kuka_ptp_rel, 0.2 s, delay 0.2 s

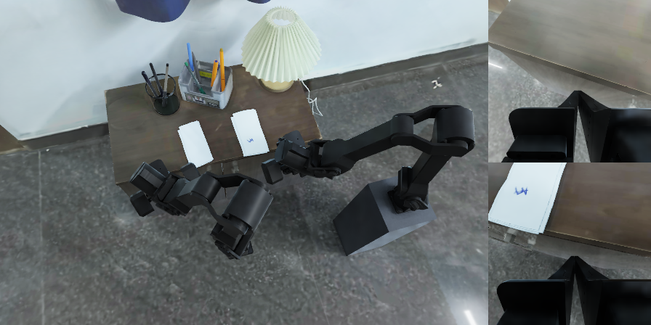R joints 63 100 36 2 23 46, 211 41 -22, 55 22 -80, 24 -97 -10, 0. L joints 45 81 17 7 15 23, 220 389 -22, 56 19 -81, 31 -95 -1, 0. Camera -165 266 900, 39 -11 -91, -26 -97 1

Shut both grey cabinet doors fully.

R: PTP_REL {A1 1.13, A2 -2.51, A3 0.44, A4 -3.35, A5 0.54, A6 1.05}
R: GRIP(50.1)
L: PTP_REL {A1 1.33, A2 -4.29, A3 0.70, A4 -5.29, A5 0.77, A6 1.19}
L: GRIP(49.8)
